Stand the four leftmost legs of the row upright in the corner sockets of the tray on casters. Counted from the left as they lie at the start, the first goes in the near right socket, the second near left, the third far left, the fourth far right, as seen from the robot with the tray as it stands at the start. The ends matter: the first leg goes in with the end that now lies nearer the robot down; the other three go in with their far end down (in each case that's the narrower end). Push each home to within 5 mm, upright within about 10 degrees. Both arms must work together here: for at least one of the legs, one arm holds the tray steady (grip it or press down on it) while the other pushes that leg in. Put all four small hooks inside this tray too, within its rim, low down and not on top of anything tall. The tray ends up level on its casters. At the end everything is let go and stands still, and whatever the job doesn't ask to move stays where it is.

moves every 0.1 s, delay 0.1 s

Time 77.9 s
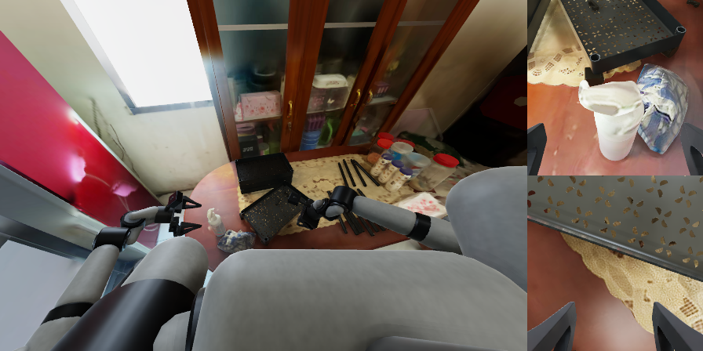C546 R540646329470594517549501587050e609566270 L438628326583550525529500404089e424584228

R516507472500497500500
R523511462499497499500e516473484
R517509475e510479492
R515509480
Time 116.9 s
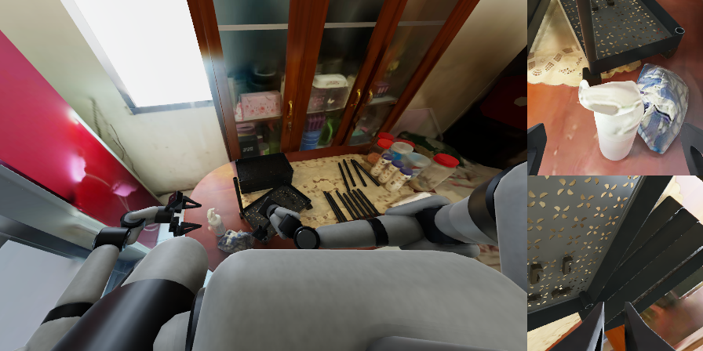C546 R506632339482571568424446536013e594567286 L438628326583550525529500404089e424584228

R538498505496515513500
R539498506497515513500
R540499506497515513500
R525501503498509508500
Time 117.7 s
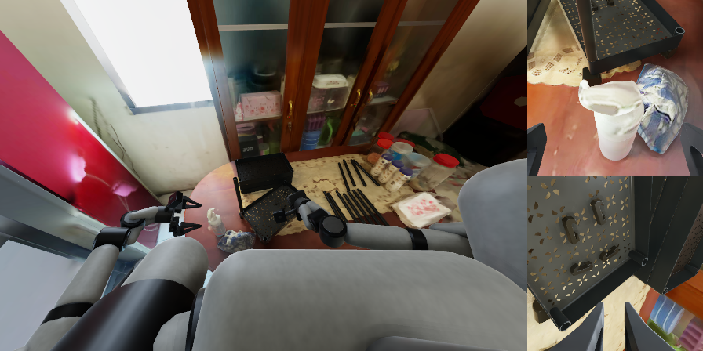C546 R531631345484571569461431561013e607565272 L438628326583550525529500404089e424584228

R528500505497512511500
R525498506499509508500
R526502502498508507500
R528501503496511511500e511488491
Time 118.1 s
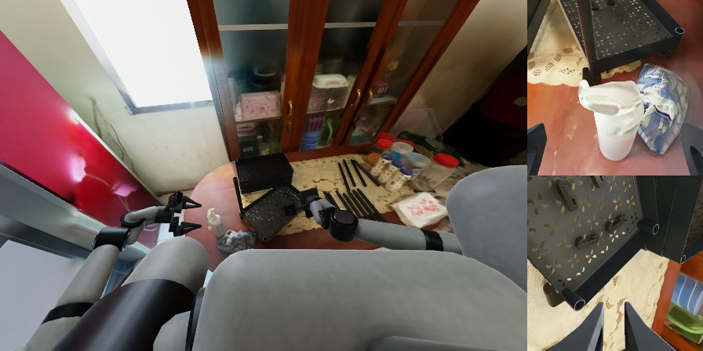C546 R541631348484571569479430568013e611564267 L438628326583550525529500404089e424584228

R525498506498509507500e508487496
R525498506499509507500
R529497510499511511500
R526499506499509507500
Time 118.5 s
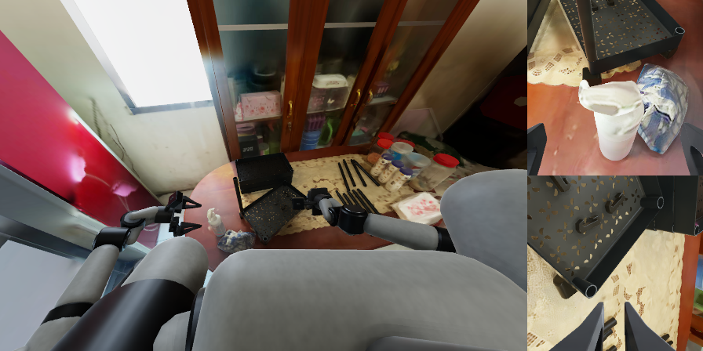C546 R550631351484571569499430572013e614561265 L438628326583550525529500404089e424584228

R524504501497508507500
R526503505497511511500e506486498
R526499507499509507500e505485501
R529501508498509506500
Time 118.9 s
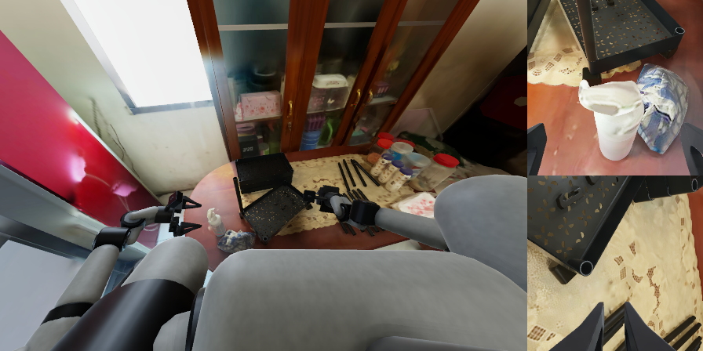C546 R560632353484571568518434573013e617558263 L438628326583550525529500404089e424584228

R531501511498512510500
R527502508499509506500
R525508503497509507500
R528507506497512511500
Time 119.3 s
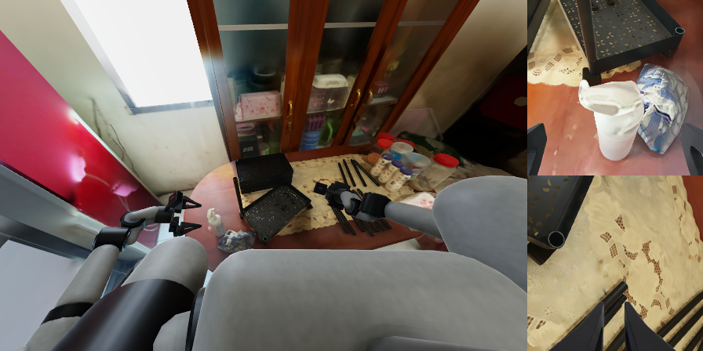C546 R570632357484571569535439571013e618555262 L438628326583550525529500404089e424584228

R539507512497515511500
R537510511497514512500
R532513509496514513500
R533514510496515512500
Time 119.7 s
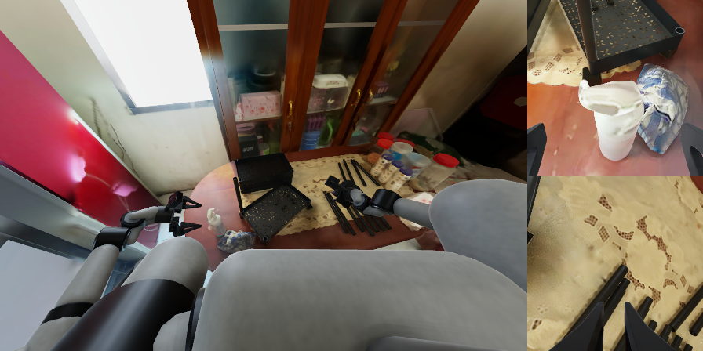C546 R582635361485571569559450564013e619555262 L438628326583550525529500404089e424584228

R528515510497514513500
R524517510497514514500
R522521508496514514500
R521521508496514514500
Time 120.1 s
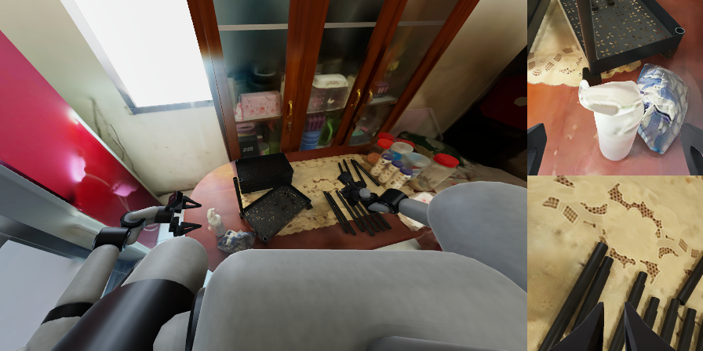C546 R595640366487571570579465550013e617560262 L438628326583550525529500404089e424584228

R518522508497513515500
R517524509497513515500
R513527507497513513500
R508525506497511512500
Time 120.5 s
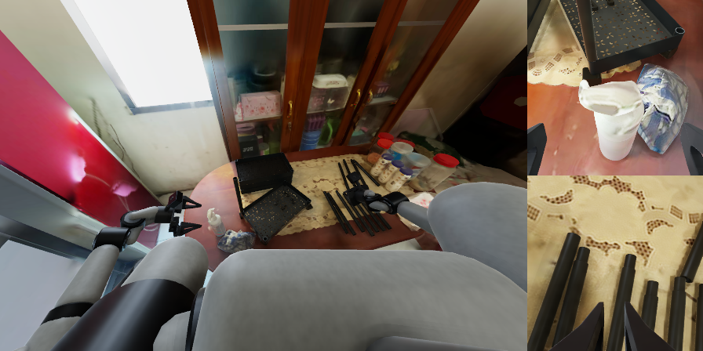C546 R604649370488571570592483534013e614568263 L438628326583550525529500404089e424584228

R503520504498508510500
R503516504499506507500
R502512504499504505500
R501511502499502504500
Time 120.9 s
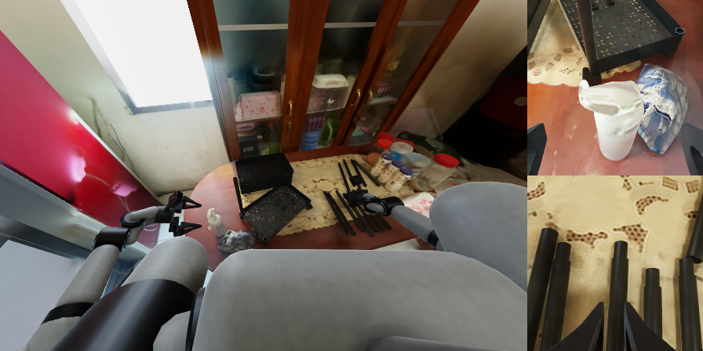C546 R607657371488571569597494523013e609575265 L438628326583550525529500404089e424584228

R501507503500502503500
R501504504500502503500
R500503503
R500504503
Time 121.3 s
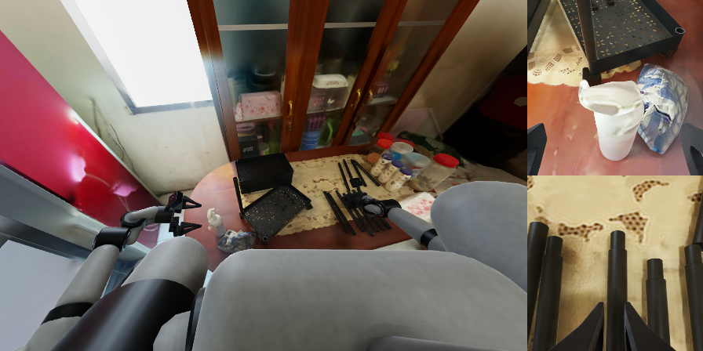C546 R608661371487571569598499519013e606577266 L438628326583550525529500404089e424584228

R501505503500500501500
R500504503
R499501502
R499498502
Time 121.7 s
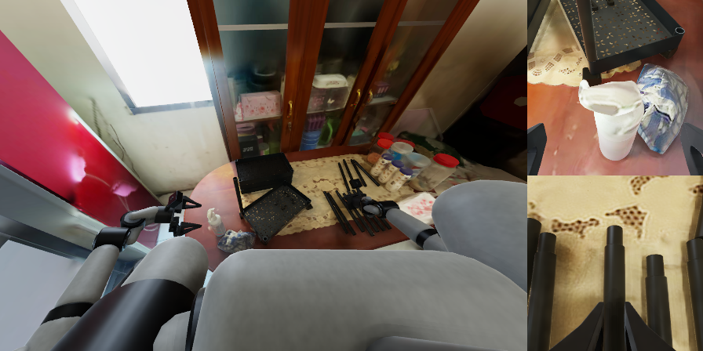C546 R608664372487571569598501518013e605579267 L438628326583550525529500404089e424584228

R500497502
R500498501
R500498501
hold
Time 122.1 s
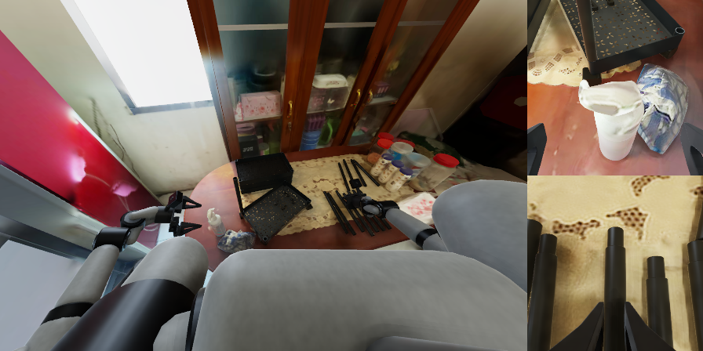C546 R608664372487571569598501518013e605579268 L438628326583550525529500404089e424584228

hold
R500503503500501500514
R500506505500501500514
R498505504500500501508
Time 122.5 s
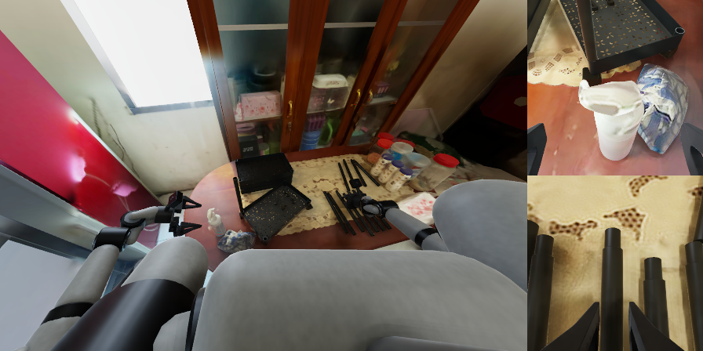C546 R609664372487571569598500518022e604579268 L438628326583550525529500404089e424584228

R497505502
R500506501
R499508500
R498506500
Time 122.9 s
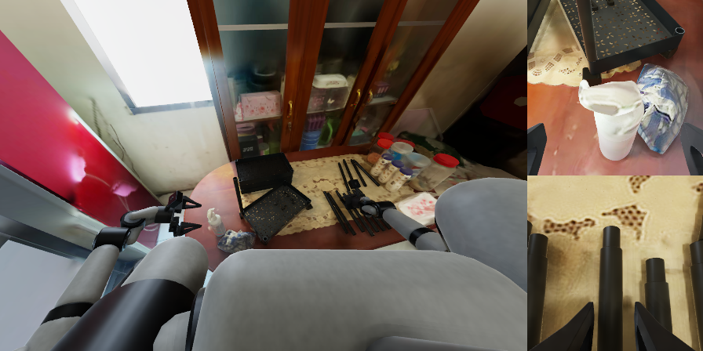C546 R609667373487571569598501518026e602581270 L438628326583550525529500404089e424584228

R498504501500500500494
R500503501500500500494
R499502501500500501489
R498501500500500501493
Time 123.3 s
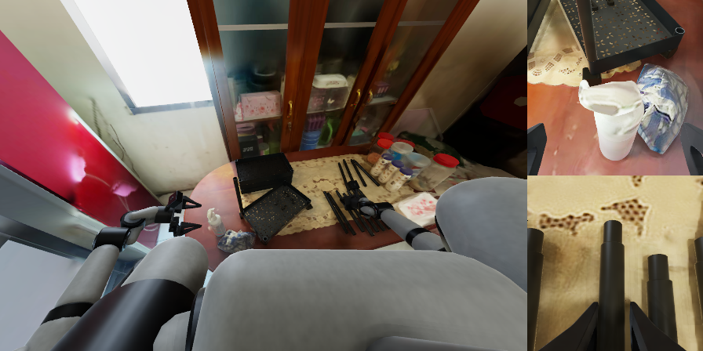C546 R609668373487571569598501518019e601581271 L438628326583550525529500404089e424584228

R497502499500500500483
R497502499500500500485
R497501499500500500486
R498501499500500500486
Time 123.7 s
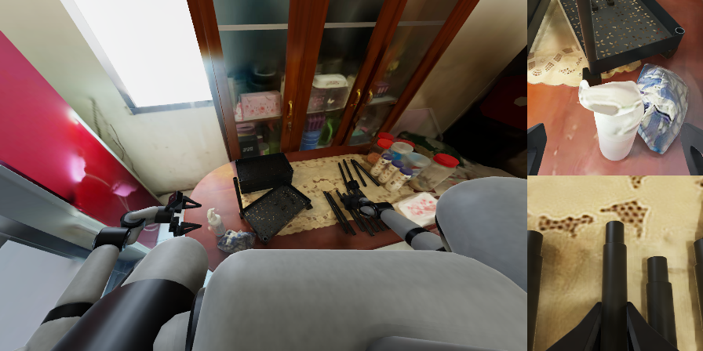C546 R609668374487571569598501518015e601582271 L438628326583550525529500404089e424584228

R499500500500500500486
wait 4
R500494500
R500488500
R500474500500499499490
R502467497500498497490
